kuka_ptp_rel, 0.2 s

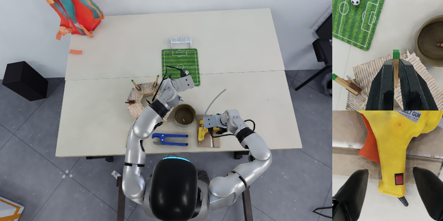R joints -75 -64 78 10 14 15 65, 291 -184 24, -4 17 -98, 98 18 -1, 51. L joints -113 21 -80 52 -31 61 -59, 397 18 168, 33 -20 -92, -88 -42 -23, 6. Camera 26 35 998, 32 2 -95, 6 -100 0

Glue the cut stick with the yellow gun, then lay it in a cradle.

R: GRIP(52.5)
L: PTP_REL {A1 0.15, A2 -0.13, A3 0.02, A4 0.25, A5 0.01, A6 -0.14, A7 0.10}
L: GRIP(0.0)
